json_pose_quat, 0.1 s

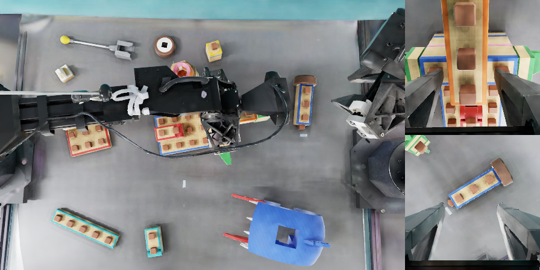R 131 -281 212, 24 34 -91, 82 -58 0, 47. L 97 -58 103, 2 -7 -100, -98 -19 -1, 47. Camera -13 -23 721, 12 0 -99, 2 -100 0
{"right": {"position": [0.131, -0.281, 0.212], "rotation": [0.099, -0.867, -0.449, -0.192], "gripper": 0.047}, "left": {"position": [0.097, -0.058, 0.103], "rotation": [0.020, 0.771, -0.636, 0.032], "gripper": 0.047}}

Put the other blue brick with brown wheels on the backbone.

{"right": {"position": [0.131, -0.280, 0.200], "rotation": [0.093, -0.887, -0.410, -0.192]}, "left": {"position": [0.095, -0.054, 0.124], "rotation": [0.019, 0.769, -0.639, 0.030]}}
